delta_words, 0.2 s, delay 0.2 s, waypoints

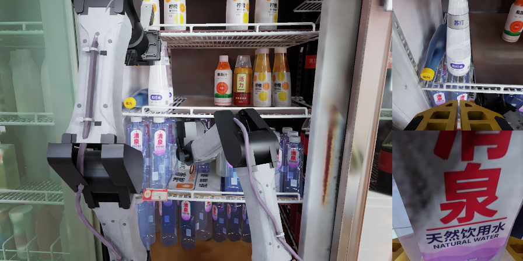R 23 281 958, 30 16 94, 95 -4 -30, 56. L -119 -17 648, 3 34 94, 100 0 -4, 0. Camera 651, 0 22 97, 100 0 0

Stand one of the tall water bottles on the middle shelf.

R left 9 down 5 near 1 ccw 3 tipleft 1 close 22 L right 0 tipaway 0
